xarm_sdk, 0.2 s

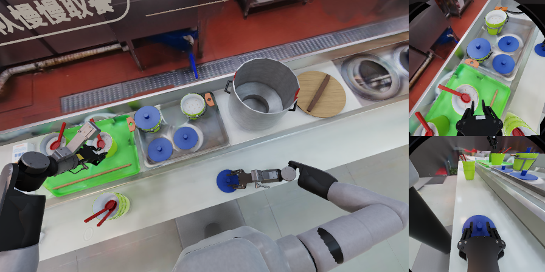R 254 -147 -81, 24 90 -38, 97 -25 1, 40. L 499 323 118, 36 -29 -89, -85 -49 -19, 22. Camera 187 4 845, 32 -11 -94, -31 -95 0
right.set_servo_cartesian([254.0, -147.2, -81.1, 179.0, -68.0, 76.3])
right.set_gripper_position(484)
left.set_servo_cartesian([498.7, 323.4, 118.2, -168.2, -24.8, -65.0])
left.set_gripper_position(268)

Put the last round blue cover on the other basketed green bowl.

right.set_servo_cartesian([255.2, -142.4, -85.0, 179.3, -68.0, 75.9])
right.set_gripper_position(488)
left.set_servo_cartesian([498.8, 323.4, 118.4, -168.3, -24.7, -64.9])
